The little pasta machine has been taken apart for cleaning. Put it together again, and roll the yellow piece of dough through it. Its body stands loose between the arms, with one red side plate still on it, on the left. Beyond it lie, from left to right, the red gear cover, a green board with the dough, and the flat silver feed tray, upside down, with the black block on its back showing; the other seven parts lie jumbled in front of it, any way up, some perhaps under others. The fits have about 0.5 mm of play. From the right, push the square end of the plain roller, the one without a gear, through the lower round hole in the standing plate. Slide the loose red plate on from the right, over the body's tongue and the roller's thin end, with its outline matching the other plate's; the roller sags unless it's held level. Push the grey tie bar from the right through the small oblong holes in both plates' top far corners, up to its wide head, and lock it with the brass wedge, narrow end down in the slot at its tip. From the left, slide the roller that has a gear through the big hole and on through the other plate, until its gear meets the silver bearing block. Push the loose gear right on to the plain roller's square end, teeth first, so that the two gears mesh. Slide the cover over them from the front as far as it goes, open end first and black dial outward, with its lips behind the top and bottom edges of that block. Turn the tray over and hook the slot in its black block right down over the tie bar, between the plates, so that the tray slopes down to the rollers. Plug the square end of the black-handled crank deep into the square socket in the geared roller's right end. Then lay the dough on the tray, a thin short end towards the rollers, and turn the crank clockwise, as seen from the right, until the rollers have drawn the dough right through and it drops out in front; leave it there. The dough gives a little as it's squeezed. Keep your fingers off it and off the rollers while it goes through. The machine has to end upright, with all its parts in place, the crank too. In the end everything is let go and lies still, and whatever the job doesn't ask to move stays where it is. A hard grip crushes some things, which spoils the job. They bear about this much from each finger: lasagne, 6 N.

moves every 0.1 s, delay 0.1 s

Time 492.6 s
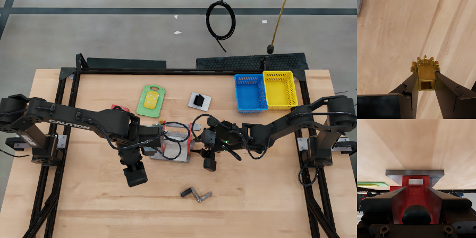C567 R505748328419558510489501401032 L459727299510593464531463413016

L478478529496500476490
L477483526498500475490
L477487522501500475490
L478491519503500476490
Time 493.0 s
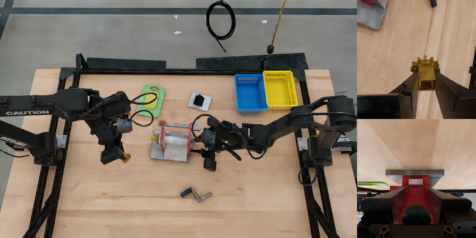C567 R505748328419558510489501401032 L450719311540582459516450415016

L480495516505500478490
L482498513506499480490
L485501510507499482490
L488502509507500484490
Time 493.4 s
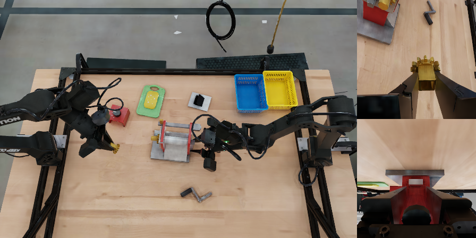C567 R505748328419558510489501401032 L442717317563569465503453412016

L491502506506500487490
L494502504505500491490
L496501502503500495490
L498500501
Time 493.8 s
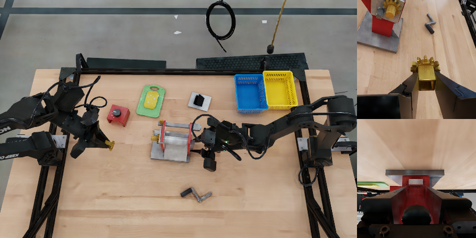C567 R505748328419558510489501401032 L439718319573561470496460408016

hold
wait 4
L501501501
L504501502501500499490
L507502504
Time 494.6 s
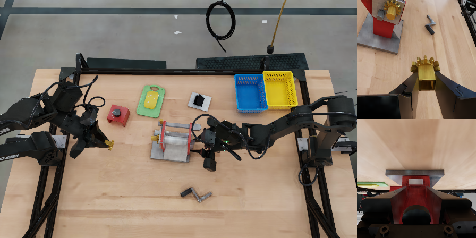C567 R505748328419558510489501401032 L439718319574560471495461408016

L510503506502499498490
L512504508502499497490
L515505509503500496490
L517505510503500496490
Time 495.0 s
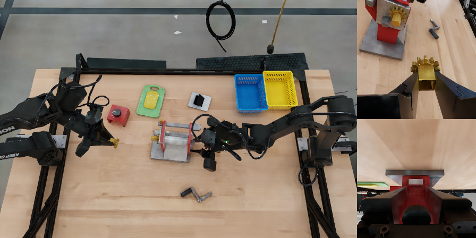C567 R505748328419558510489501401032 L443720322576559473495463407016

L518507510503500496490
L519509511503500495490
L520509512504500494490
L520509511504499494490
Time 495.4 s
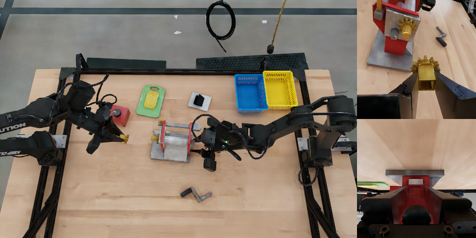C567 R505748328419558510489501401032 L451723326580555475492468405016

L520509510504499494490
L519510510504499494490
L517510510505500494490
L516510508505500493490
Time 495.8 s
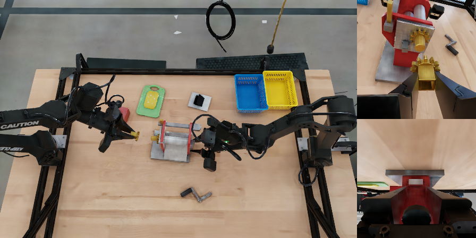C567 R505748328419558510489501401032 L458727330584549479491474404016

L515510507505500493490
L513510506504499493490
L511509505504499493490
L509508504504500493490
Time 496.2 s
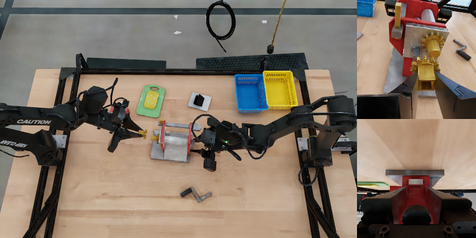C567 R505748328419558510489501401032 L464731333589542482489482402016

L508507504504500493490
L506506502504499494490
L504505501503499494490
L503505501503500494490
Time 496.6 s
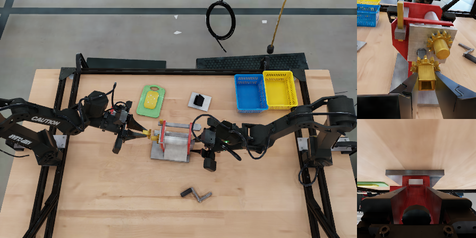C567 R505748328419558510489501401032 L467733334592535485488489401016

L502503500503500495490
L501503499502500496490
L500502499502499496490
L500501500502499496490
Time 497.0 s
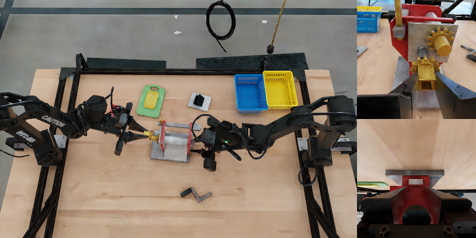C567 R505748328419558510489501401032 L468735334595529486487493401016

L500501499502500497490
hold
hold
hold
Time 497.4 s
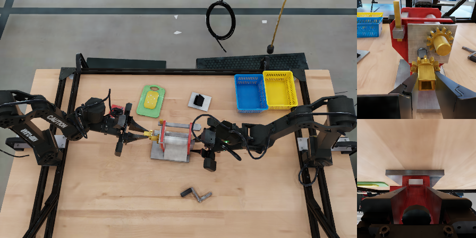C567 R505748328419558510489501401032 L468735334596526487488495401016

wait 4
L500499501495499499490
L501498501491499499490
L503498501493499499490
L504499501
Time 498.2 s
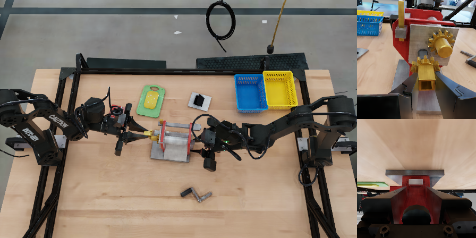C567 R505748328419558510489501401032 L468735334596524486489488401016

L505499500
L505500500
L504500500
L504499500
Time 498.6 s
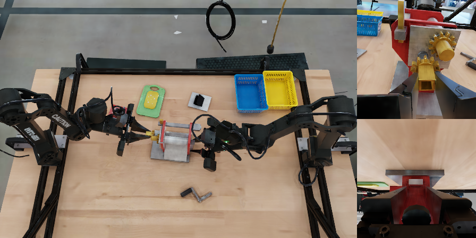C567 R505748328419558510489501401032 L470735334596524486489488401016

L504499500
L505500500
L505500500
L504499500
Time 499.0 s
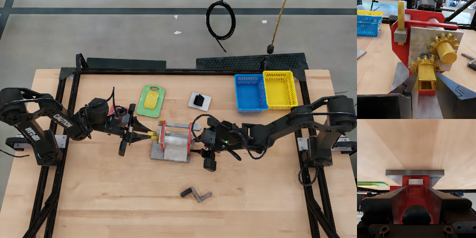C567 R505748328419558510489501401032 L471735334596524486489488401016

L503499500
L504500500
L503499500
hold
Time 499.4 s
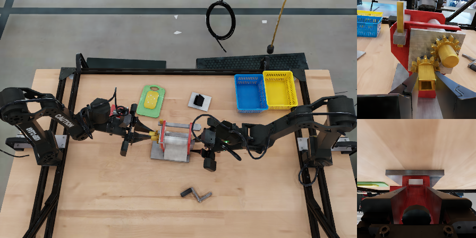C567 R505748328419558510489501401032 L473735334596524486489488401016

hold
hold
L500500500492500501490
L501500500485500502490
L501500500481501503490
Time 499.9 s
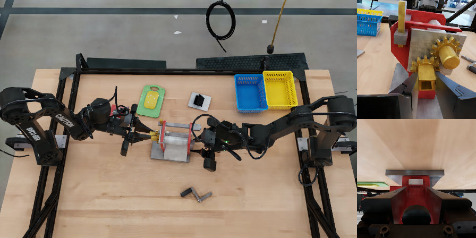C567 R505748328419558510489501401032 L473735334596524485489481402016

L500500500481501503490
L499500500481501502490
L500500500481500502490
L500500500489500502490
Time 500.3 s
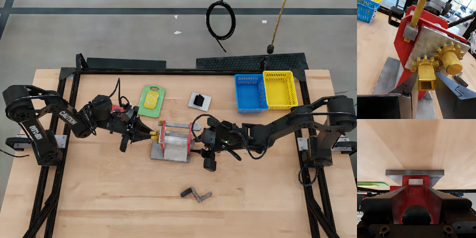C567 R505748328419558510489501401032 L473735334595522478490456411016

L500500500497500501490
hold
hold
hold
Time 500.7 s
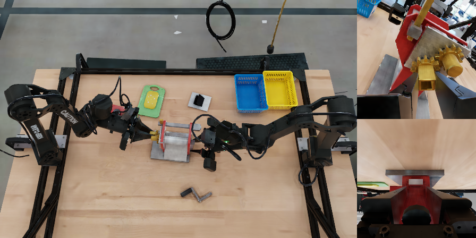C567 R505748328419558510489501401032 L473735333595521477490450414016

L501500500
L502500500
L503500500
L504500500
L505500500
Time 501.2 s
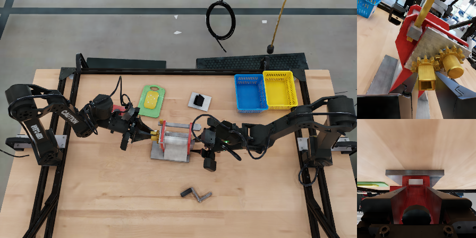C567 R505748328419558510489501401032 L474735333595521477490450414016

L505500499
L504499500
L503500499
L503500500
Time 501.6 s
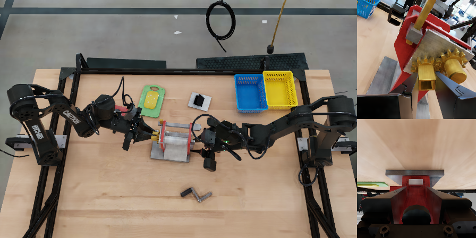C567 R505748328419558510489501401032 L475735333595521477490450414016

L503500500
L500500500
hold
hold
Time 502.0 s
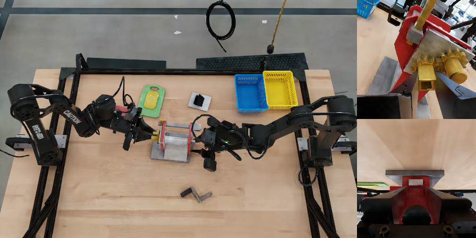C567 R505749328419558510489501401032 L475735333595521477490450414016

hold
L500500500500500500514
L500500501500500500508
L500500500500500500506
hold
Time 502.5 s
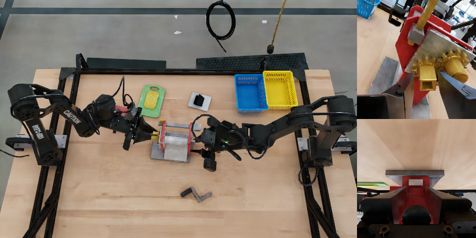C567 R505749328419558510489501401032 L475735334595521477491450414024

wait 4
L495500501
L489499502
L486499503
L487498503
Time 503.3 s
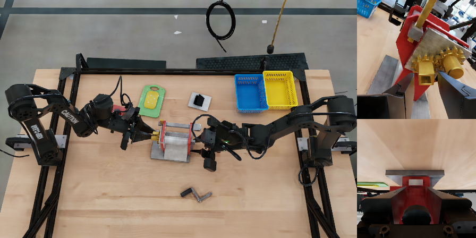C567 R505749328419558510489501401032 L473734334595521477491450414024

L490499502
L488493502
L484488503
L485483502
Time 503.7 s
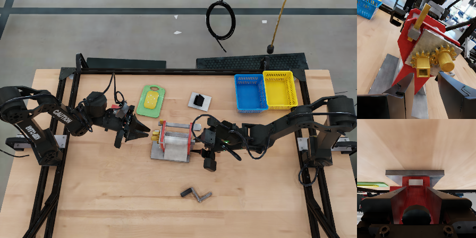C567 R505749328419558510489501401032 L468732335595521477490450414024

L490478501
L495486500
L498495501
hold
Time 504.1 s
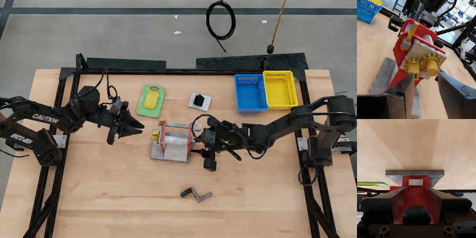C567 R505749328419558510489501401032 L464726335595521477490450414024

hold
hold
L501488500500500501526
L501476500500500501526
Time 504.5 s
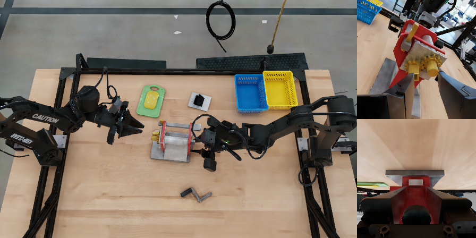C567 R505749328419558510489501401032 L464725335595521477490450414028

L500467500500500500516
L499465500
L499462499
L499460499
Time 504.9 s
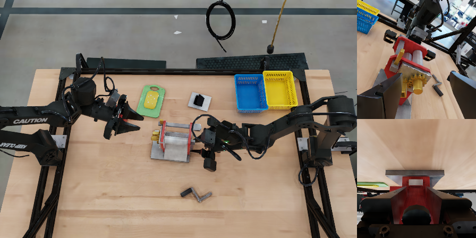C567 R505749328419558510489501401032 L465713335595521477490450414049

L500476500
L500492500
hold
hold
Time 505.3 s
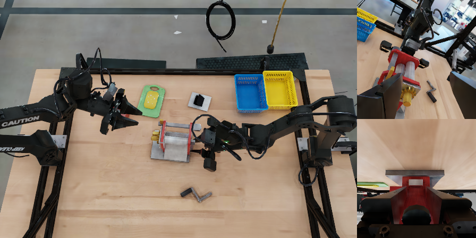C567 R505749328419558510489501401032 L465704335595521477490450414049

L500501501499499501500
L500504504496497503500
L499506508491495506500
L498510513486493509500
L497514517481490512500
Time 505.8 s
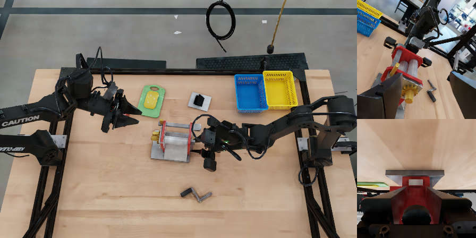C567 R505749328419558510489501401032 L464706337595525480497443418049

L496518520477487514500
L494520521473485515500
L492521522471483516500
L489523523468481517500
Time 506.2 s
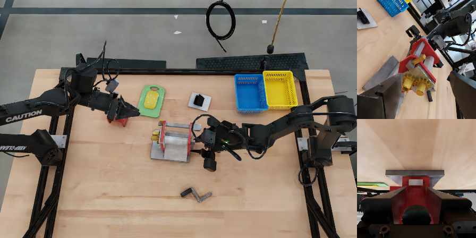C567 R505749328419558510489501401032 L462713345592537487524421443049

L487523523466479517500
L484523522465476517500
L481524520465475518500
L479524518464474517500
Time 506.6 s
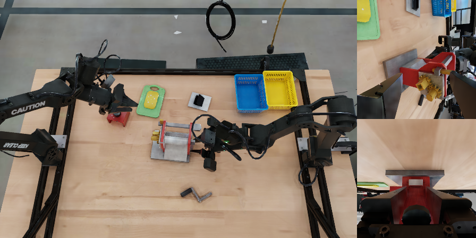C567 R505749328419558510489501401032 L456723354584554494554416495049

L478522516465473516500
L477519513466473516500
L476518511468473515500
L476516508470474514500
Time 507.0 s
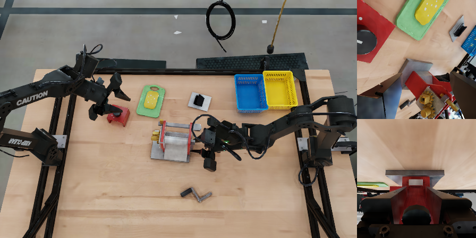C567 R505749328419558510489501401032 L446731359572569494561441553049

L477514506472475513500
L479511503474477512500
L481509501477480511500
L484507501481482510500
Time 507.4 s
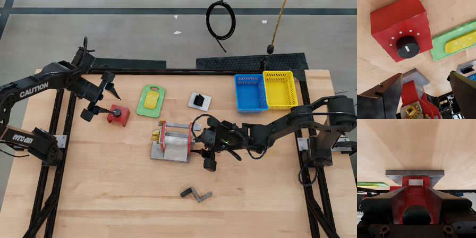C567 R505749328419558510489501401032 L438736361562578489544478587049

L487505501485486508500
L491503500489490505500
L495502500494494503500
L498501500498497501500
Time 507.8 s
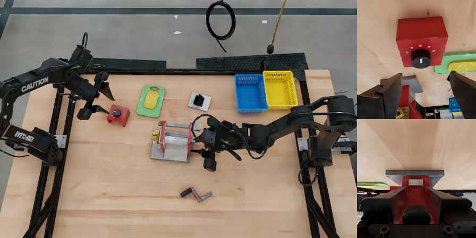C567 R505749328419558510489501401032 L433738361557581484529498596049

hold
hold
hold
hold
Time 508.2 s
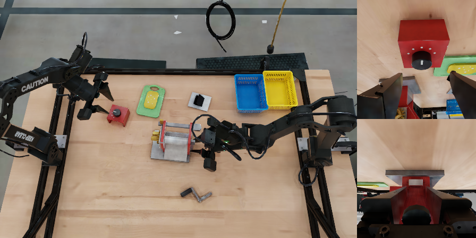C567 R505749328419558510489501401032 L432738361556581485527500596049

L504505499
L510517497
L515526493
L513523493
L506511497
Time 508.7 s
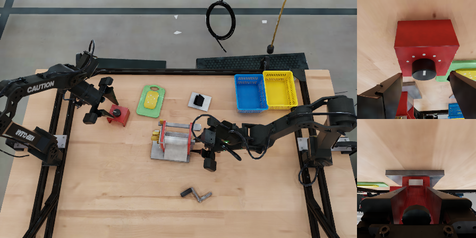C567 R505749328419558510489501401032 L436745359556581485527499596049

L502503500
hold
hold
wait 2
L499500500500500500460
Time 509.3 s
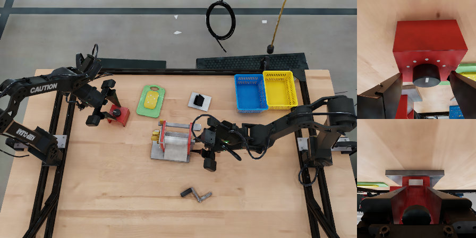C567 R505749328419558510489501401032 L437746359556581485527499596049

L500500500500501500460
L500500500500501500464
L500500500500500500473
L500500500500500500473
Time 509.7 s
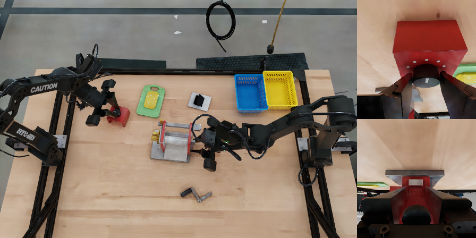C567 R505749328419558510489501401032 L437746359556581484527500596027

L500500500500500500473
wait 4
L495483501
L491466502
L481456505
L473455507
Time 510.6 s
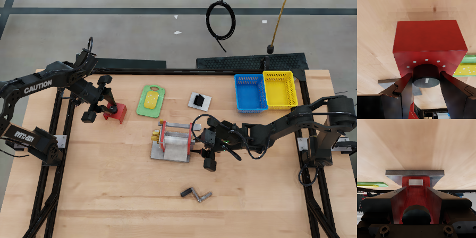C567 R505749328419558510489501401032 L435738360556581484527500596028

L482472505
L494490501
hold
hold
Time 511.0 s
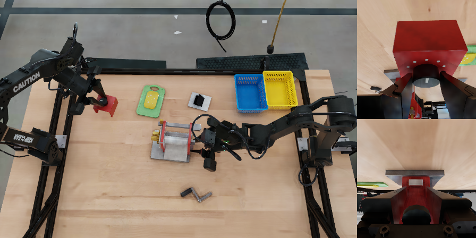C567 R505749328419558510489501401032 L429729361556581484527500596028

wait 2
L501500500501501501490
L502501498504504500490
L505502496507509500490
L507503493510513499490
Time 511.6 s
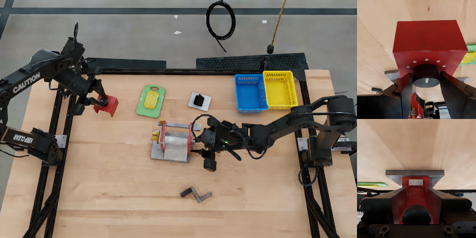C567 R505749328419558510489501401032 L430729361556582485531497595028

L509503492514517499490
L511504490518521498490
L513504488521525498490
L515504486522528497490
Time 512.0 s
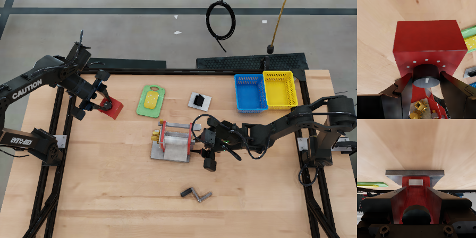C567 R505749328419558510489501401032 L433730358554583488554478581028

L516504485524530496490
L516504483526532496490
L517502481528534495490
L517501480528535494490
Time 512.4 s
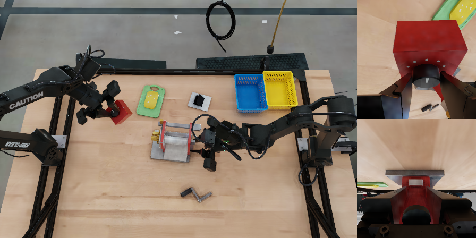C567 R505749328419558510489501401032 L440732351554584492579453540028

L517501479529535493490
L517500477530535493490
L517498475530535492490
L515497474530534491490
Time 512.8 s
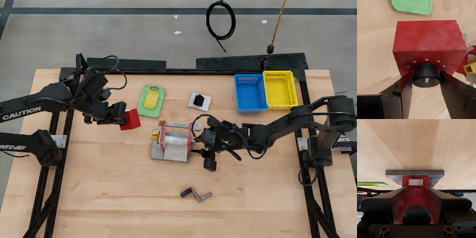C567 R505749328419558510489501401032 L447732343559581497578442477028

L514496474529533491490
L513495474528531490490
L511494474527530490490
L509494474526528490490
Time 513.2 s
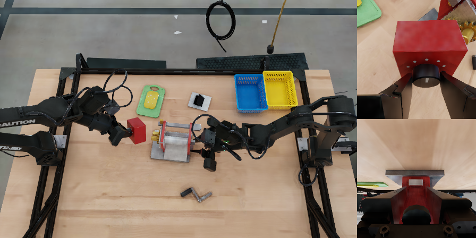C567 R505749328419558510489501401032 L452731333568573497547453425028

L507494474525525490490
L506494476523522489490
L505494478520520490490
L503494481517517491490
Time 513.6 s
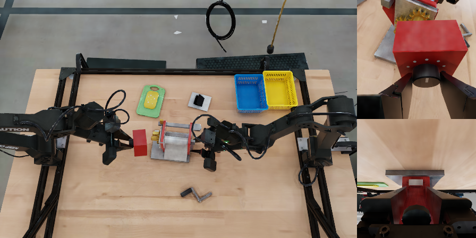C567 R505749328419558510489501401032 L456728323576564495511478403028

L502495484514514492490
L501496487512511494490
L501497491509508496490
L500497494505505497490
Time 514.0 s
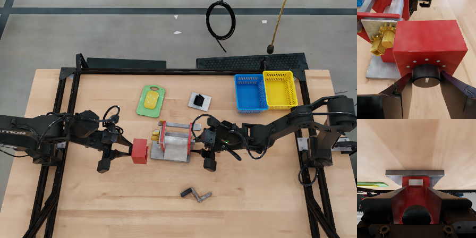C567 R505749328419558510489501401032 L457726317581558491491497400028

L500499498
hold
hold
hold
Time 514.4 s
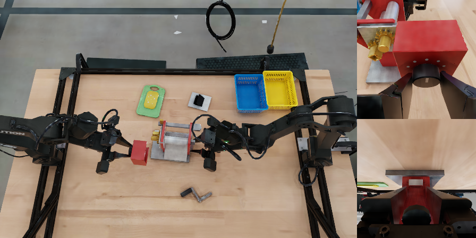C567 R505749328419558510489501401032 L457726316582557490488500401028

hold
L503502500
L512505499
L520511498
L524515497
L522515498
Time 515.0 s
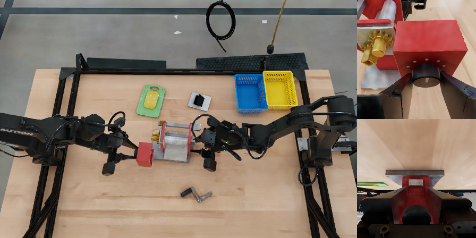C567 R505749328419558510489501401032 L462729315581557490487500401028

L515511499
L506505499
hold
hold
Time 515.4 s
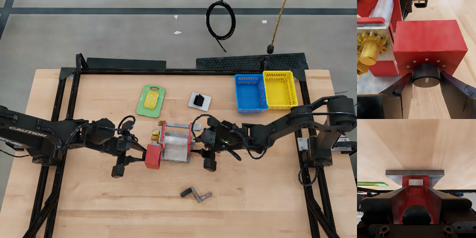C567 R505749328419558510489501401032 L467733314582557490488500401028

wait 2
L499499501
L498499503500499501490
L499499504
L500499504
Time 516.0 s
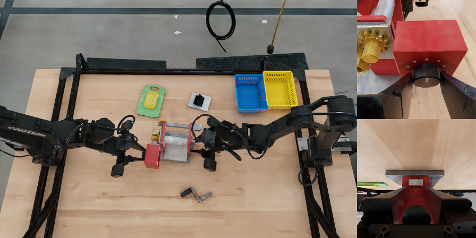C567 R505749328419558510489501401032 L466733315581558490488500401028

L501499504
L501499503
L501499503
L501499504
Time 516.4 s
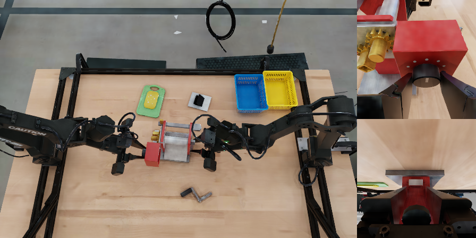C567 R505749328419558510489501401032 L466733317581558491489499401028

L501500504
L501499505
L501499504
L501499502
